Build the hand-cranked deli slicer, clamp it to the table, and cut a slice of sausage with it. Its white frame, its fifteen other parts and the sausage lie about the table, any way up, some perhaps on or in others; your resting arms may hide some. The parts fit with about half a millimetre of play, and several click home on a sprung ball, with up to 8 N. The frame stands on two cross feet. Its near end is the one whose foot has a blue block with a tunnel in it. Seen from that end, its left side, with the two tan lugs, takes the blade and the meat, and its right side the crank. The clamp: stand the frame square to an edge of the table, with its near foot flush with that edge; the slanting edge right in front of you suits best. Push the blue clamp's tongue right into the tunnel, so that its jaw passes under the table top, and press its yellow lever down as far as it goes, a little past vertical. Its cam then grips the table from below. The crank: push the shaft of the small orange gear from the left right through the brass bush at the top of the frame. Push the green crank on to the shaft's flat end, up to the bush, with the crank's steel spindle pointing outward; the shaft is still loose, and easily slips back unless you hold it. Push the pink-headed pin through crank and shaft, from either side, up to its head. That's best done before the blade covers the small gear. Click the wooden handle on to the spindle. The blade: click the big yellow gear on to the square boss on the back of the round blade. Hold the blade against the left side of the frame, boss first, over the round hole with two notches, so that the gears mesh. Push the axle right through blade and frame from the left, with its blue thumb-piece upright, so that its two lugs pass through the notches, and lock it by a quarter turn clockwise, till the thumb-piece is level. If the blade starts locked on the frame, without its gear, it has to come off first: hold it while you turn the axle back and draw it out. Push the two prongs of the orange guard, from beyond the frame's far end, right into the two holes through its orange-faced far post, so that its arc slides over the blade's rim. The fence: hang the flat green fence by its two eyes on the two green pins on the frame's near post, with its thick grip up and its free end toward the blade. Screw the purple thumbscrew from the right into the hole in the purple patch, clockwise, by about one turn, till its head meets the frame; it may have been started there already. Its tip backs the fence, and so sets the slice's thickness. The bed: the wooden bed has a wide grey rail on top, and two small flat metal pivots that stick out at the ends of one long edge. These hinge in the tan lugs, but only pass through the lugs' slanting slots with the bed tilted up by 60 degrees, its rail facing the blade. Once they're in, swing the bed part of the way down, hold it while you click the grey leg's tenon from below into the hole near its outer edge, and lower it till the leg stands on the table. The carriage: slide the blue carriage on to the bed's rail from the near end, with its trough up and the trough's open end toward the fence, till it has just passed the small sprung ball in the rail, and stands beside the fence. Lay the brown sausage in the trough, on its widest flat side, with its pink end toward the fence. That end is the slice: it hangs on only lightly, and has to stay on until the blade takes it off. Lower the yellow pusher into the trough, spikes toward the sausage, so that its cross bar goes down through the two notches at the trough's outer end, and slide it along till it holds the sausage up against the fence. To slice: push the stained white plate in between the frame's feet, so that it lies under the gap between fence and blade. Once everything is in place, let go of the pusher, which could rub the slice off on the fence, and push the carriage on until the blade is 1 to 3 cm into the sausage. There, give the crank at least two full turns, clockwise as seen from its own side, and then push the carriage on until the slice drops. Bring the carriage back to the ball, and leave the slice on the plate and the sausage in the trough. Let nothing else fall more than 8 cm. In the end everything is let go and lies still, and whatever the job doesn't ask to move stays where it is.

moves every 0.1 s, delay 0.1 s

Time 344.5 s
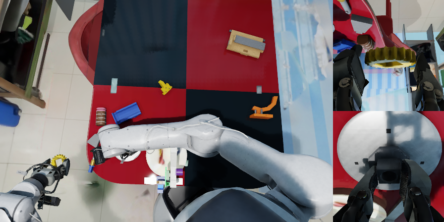C577 R455741265499600499466501594029e533666268 L396713248506586550401499513064e432664148

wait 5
R499501501
R499504501
R500505501
R501506501
R501504500
R500500500
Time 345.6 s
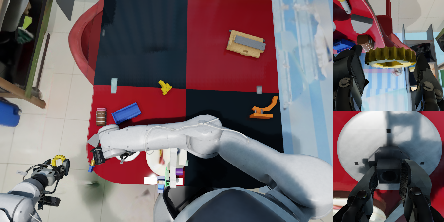C577 R455742266499600499466501594029e533666268 L396713248506586550401499513064e432664148

hold
hold
hold
R500500500500500500522
R500500500500500500522
R500500500500500500519
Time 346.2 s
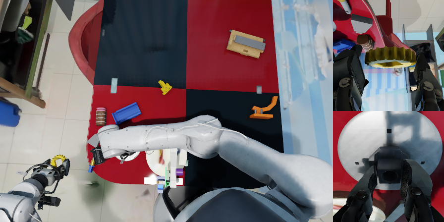C577 R455742266499600499466501594047e533666268 L396713248506586550401499513064e432664148

hold
hold
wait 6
R501488500
R501475500
R498468502
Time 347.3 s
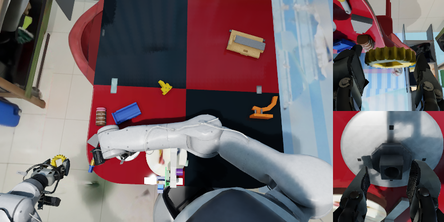C577 R455738265500600499465501594051e533664269 L396713248506586550401499513064e432664148

R498468503
R500481504
R500493507
R501501503
hold
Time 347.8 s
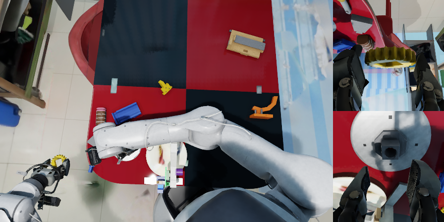C577 R455730265499600499466501594051e534660275 L396713248506586550401499513064e432664148

hold
hold
R506489509496503503500 L514504505
R512479517492505506500 L527508509
R514475525492507507500 L534511510
R515476524492507507496 L535511510
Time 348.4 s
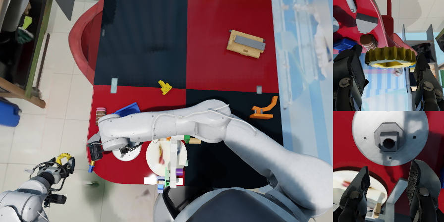C577 R458724270493599490470507595051e541660281 L404715250505587550401499512064e434666147

R515474523492507507500 L536511511
R515476523492507507500 L535511511
R515477522491507507500 L535511510
R516476522491508507500 L536510511
R515477522492507506500e531491519 L535510511
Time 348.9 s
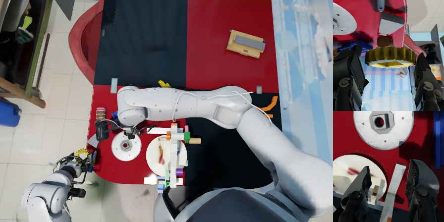C577 R465711279478595476480519596047e556660291 L420720255505587550401499511064e438671148

R515477522492507506495e531488518 L535510510
R516475526493507506495 L536511510
R515476524492507507500 L535510510
R515476523492507507500 L535510510
R517476522491508507500e531490510 L535510511
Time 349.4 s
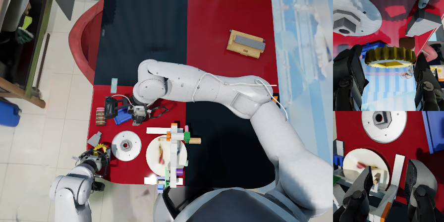C577 R472699289465587465487533594043e570657298 L436724260505586550401499511064e443676150

R515476521492507507500e529488509 L535510510e507507509
R517477525493507506495 L535510510
R515475524492507507495 L535510511
R515476523492507506500 L535509511
R515477522491507506500 L524514506
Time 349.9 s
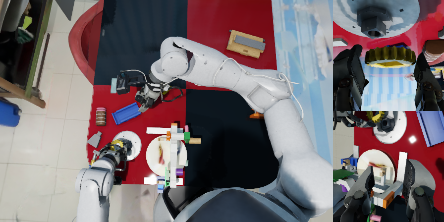C577 R478687298451576457492545589038e582654301 L450729265505587550401499512064e447680154

R516476523491507507500 L513518504
R516478523492507506500e523492502 L506521501
R516478522492508506495e522491501 L505512500
R516477523492508506495 L503504500
R515478522492507506500 L502501501
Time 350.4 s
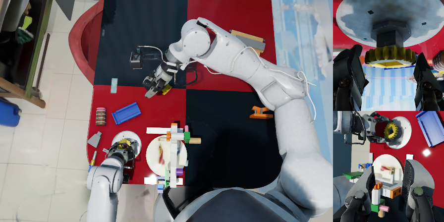C577 R485673308436561452496559580034e592651301 L455736266506587550401499512064e450682155

R510488514495504503500 L502501501
R508491511497503502500
R507490510496503503500
R508490511496504503500
R507492509497503502500
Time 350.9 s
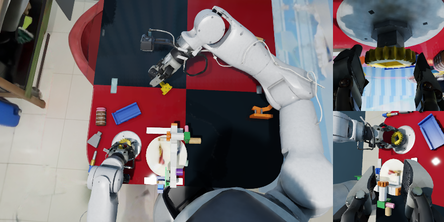C577 R489666314430553452497565576034e596650301 L456736266506586550401499512064e450682155

R505493507497502502500
R505495506498502501500e506494501
R504496505498502501500e506494501
R504496505
R504496505499501501500
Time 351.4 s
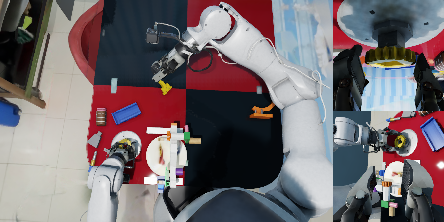C577 R490664316427549452497568573034e598649301 L456736266506586550401499512064e450682155

R504496505499501501500
R503497505499502501500
R502498503
hold
hold
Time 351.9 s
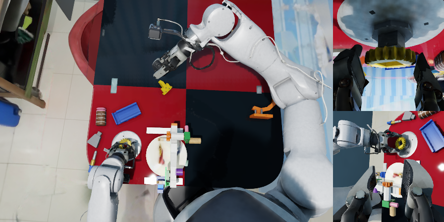C577 R491662318426547452498569572034e599648301 L456736266506586550401499512064e450682155

hold
L498502501499500501490
L497504502
L498505501
L499506500
L500506500
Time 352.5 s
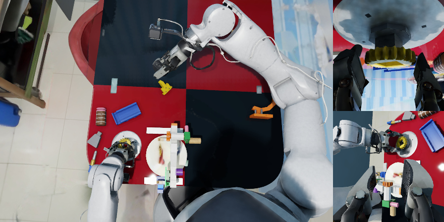C577 R492662318426547452498569572034e599648301 L455738267505587549401499513064e450682156

L501506499
L501507499
L500508499
L500508498
L501508498
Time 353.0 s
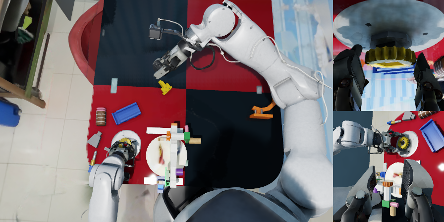C577 R492662318426547452498569572034e599648301 L455740268505587550401498513064e451683156

L501509497
L501508497
L501508497
L501507498
L501507498
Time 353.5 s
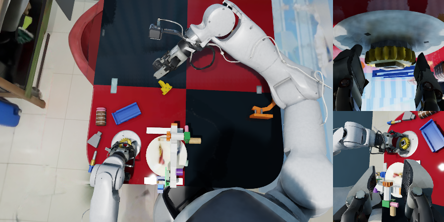C577 R492662318426547452498569572034e599648301 L455742268505586550401498513064e451683157

L500507497
L500500500500500500490
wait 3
R493505495500500500494 L501486501
R486509490500500500494 L501471501501500500490
R483512487 L499461505504500500490
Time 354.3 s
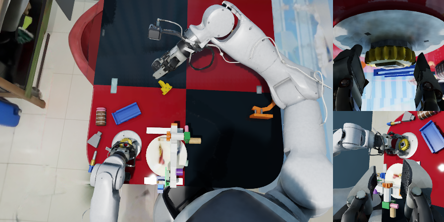C577 R489663317425547453498569572029e598649301 L456737268506586550401499513064e451683156

R482513486 L501463510508501501490
R481513486 L505464515511501501490
R483512487 L506469514511501501490
R490508492 L507470514512502501490
R496504496 L508469516513502501490e508505496
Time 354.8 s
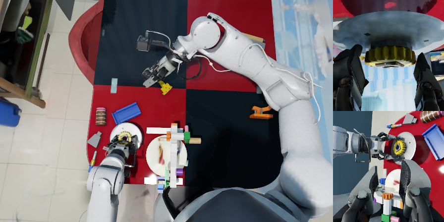C577 R482668312426547453498569572028e595651301 L459721274506577564401495515064e450682155

R499501499 L507473514511501500490e508505498
L509473514512501499490
L509469516514502501490
L508473514511501501490
L509473514511501500490
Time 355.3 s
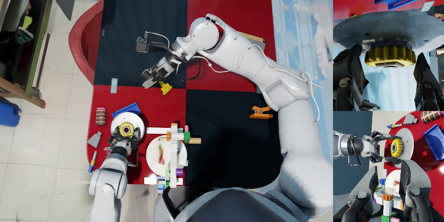C577 R482668312426547453498569572028e595652300 L463707282507562578402490516064e452684154

L510469517514502500490
L508472514512502501490
L508473514511502501490
L509471515512502500490
L509472514512502500490e509505505
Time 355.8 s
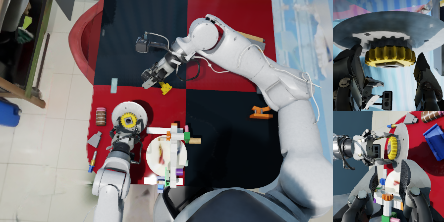C577 R482669311426547452498569572028e594652300 L467695289508546589402486516064e454684155

L505484508507501501490e508504503
L503487506505500500490
L503485507506500500490
L503485507506501500490
L503488506505501500490
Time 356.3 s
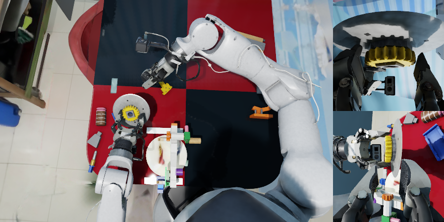C577 R482669311426547452498569572028e594652301 L470686293510533594403483516064e456686157

L502491505504500500490
L502492504503500500490
L502493504503500500490
L502492504
L502493503503501500490
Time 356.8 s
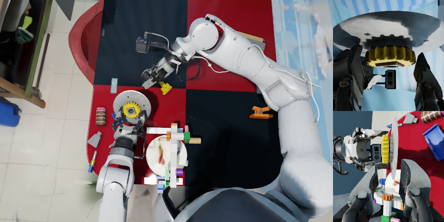C577 R482669311426547452498569572028e594652301 L471683295510529595403482516064e457686158

L501492503503501500490
L500496502
L500497501
L500498501
L500498501
L500498501
L500498500
L500498500
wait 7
R492507495498500499490
R487512491497500499490
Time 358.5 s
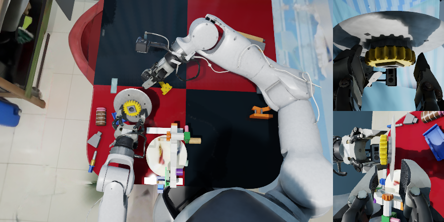C577 R481669311426547452498570572024e594652300 L471681296511526596403482516064e457686159

R486513489497500499494
R489512491
R492508494499500499500
R493507495
R494505495
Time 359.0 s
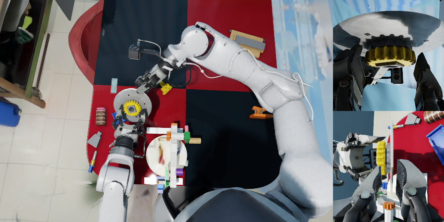C577 R475674307426547451499571570019e590654300 L471681296511526596403482516064e457686159

R495504495
R496504496
R495504495
R495504496
R496505496
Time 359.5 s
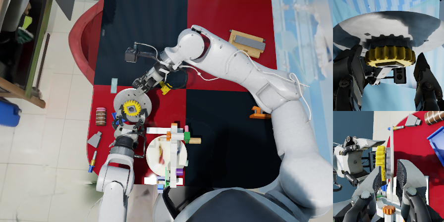C577 R473675306426547451499571570019e589655300 L471681296511526596403482516064e457686159

R498504497
R499503498
hold
hold
hold
R500501500499500500482
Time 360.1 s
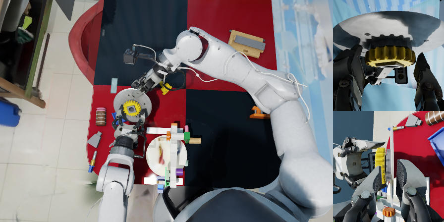C577 R472676305426547451499572570019e588655300 L471681296511526596403482516064e457686159

R500501500500500500482
R500500500500500500492
hold
hold
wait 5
L500500500500500500514
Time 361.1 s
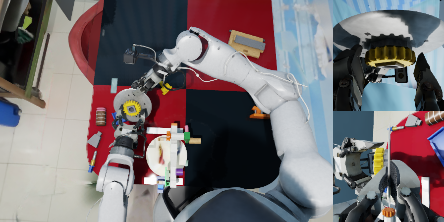C577 R472676305426547451500572570002e588655300 L471681296511526596403481516064e457686159

L500500500500500500514
L500500500500500500512
hold
hold
hold
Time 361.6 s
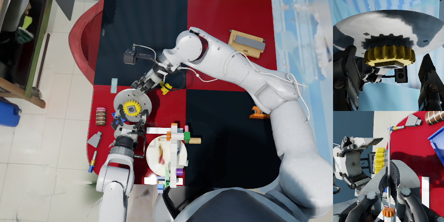C577 R472676305427547451500572570002e588655300 L471681296511526596403481516077e457686158

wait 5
L498497489
L497495479
L497496478
L498499487
L498499490
L499499489
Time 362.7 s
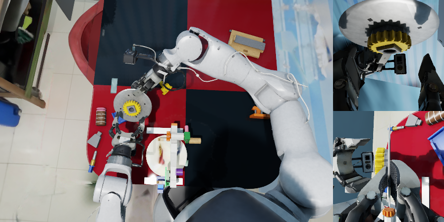C577 R472676305426547451500572570002e588655300 L470678288511526596403481516077e455685152

L499498488
L499499490
L498499492
L499500493
L499500493
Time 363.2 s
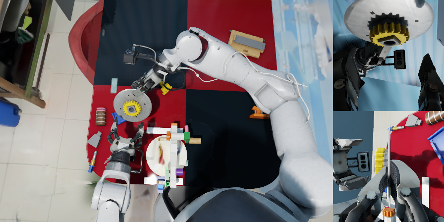C577 R472676305426547451500572570002e588655300 L470677284511526596403481516077e455684147

L499500492
L499500494
L500501497
hold
hold
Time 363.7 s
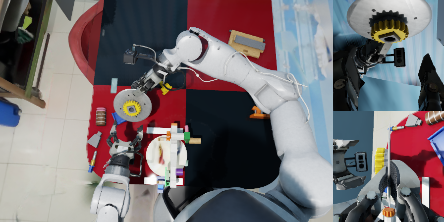C577 R472676305426547451500572570002e588655300 L469677282511526596403481516077e454683144

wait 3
L491509492497499500500
L482518484494499499500
L478523480493500500500
L485514487496500500500
L485515487496499500500
L482519483494499499500
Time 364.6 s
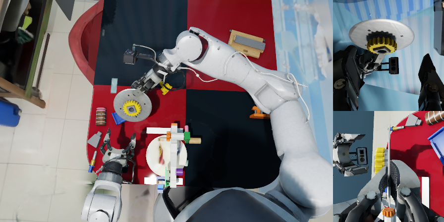C577 R472676305426547451500572570002e588655300 L462685274511534593403484517077e452680137

L478524480493499499500
L485515487495500500500
R499503489502496503499 L485515487495500500494
R498505478505493506499 L481519483494500500494
R498508473506492507499 L476524479493499500500e499492485
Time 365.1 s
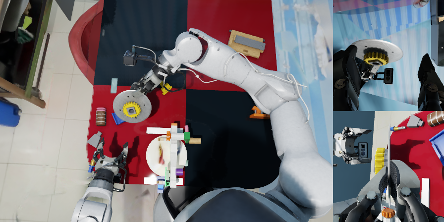C577 R472676303426546450495570571002e588656300 L454693267511543590403487518073e450676131

R500507483504495504499 L485515487496499500500e502497491
R500508483504495503499 L485515487496499499500
R499508479506493506499 L482519483494500499500
R498510473506491507499 L476524479493499500500
R499507482503495503499e499509495 L485515487496499500500
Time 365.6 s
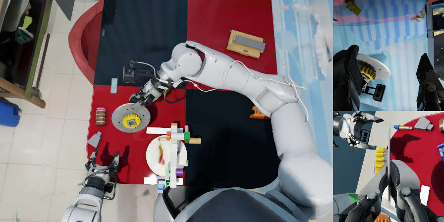C577 R471680291428542445477560577002e590659298 L444703257511552585402489519071e449672125

R499508482504495503499 L486515487495499499495
R498508479506493506499 L483518483494500499495
R498511474507491507499 L476523479493499500500
R498508483504495504499 L485515487496499500500
R498510484504495504499 L485515487495499499500
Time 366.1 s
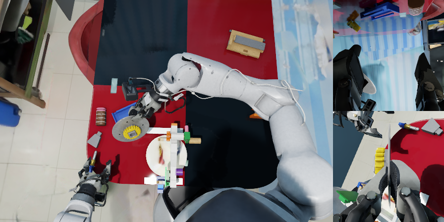C577 R470683283430542442465551579002e590663296 L437711250510559580402492519067e447668122

R498513481507493505499 L482519483494500499500
R499516475507492505499 L476523479493499500500
R499509483504495504499 L485514487496499500500
R500508486504494504499 L486514487496500499500
R501510484506492505499 L482518483494500499500
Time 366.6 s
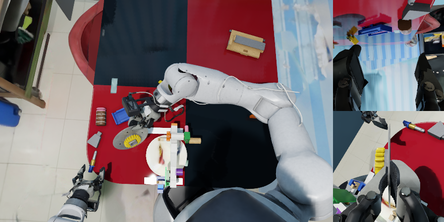C577 R470689274433542439452538579002e589666294 L429720242512566574402495519067e445665120

R501512481506491505499 L475522479493499500500
R501508487504495503499 L485514488496499500500
R503504490503494503499 L486515488496499499494
R506503490504490504499 L483519483494500499494
R506504490505489504499 L477522479493499499500
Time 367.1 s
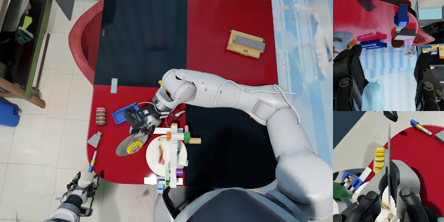C577 R471692268438542434440528575002e588667293 L420728234511572568402498519063e444664120

R503502495503494503499 L485514488496499500500
R506500494504491504499 L495505496
R512499492506486505499
R513498493506483505499
R514496492507487506499
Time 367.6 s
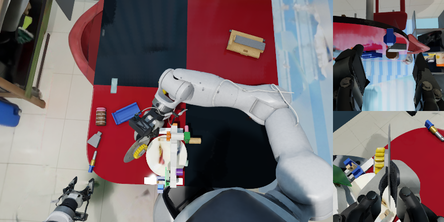C577 R476691262450541424422516560002e586663295 L416733230511576564402499518061e443663121

R513502502508493502499e502443525
R510503505505497500499e502472510
R503501503
hold
hold
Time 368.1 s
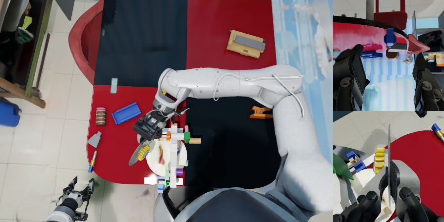C577 R479691262453545424418510556002e589647302 L416733230511576564402499518061e443663121

hold
R510490515502507499499
R520479529503515498499
R524477534503517498499
R523480530502515498499e543497490
R519484525502512499499e534504489
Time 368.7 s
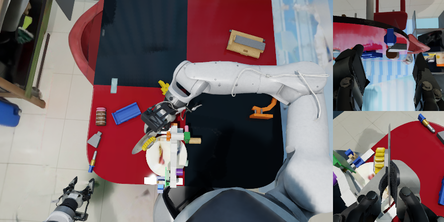C577 R487684273441550437432510572002e602642301 L416733230511576564402499518061e443663121

R520486523501513499499
R524489524501514498499
R522491522501512498499
R523493522501513498499e530497484
R526493523501514498499e532496481
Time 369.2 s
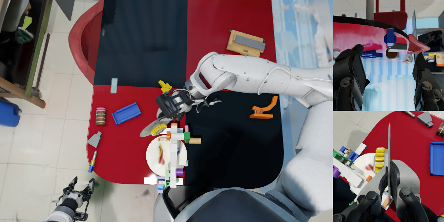C577 R497678285429552452450510586002e618639295 L416733230511576564402499518061e443663121

R525496520500512498499
R526498520500512497499
R529497521500513497499
R528498520501512497499
R529498519501512496499
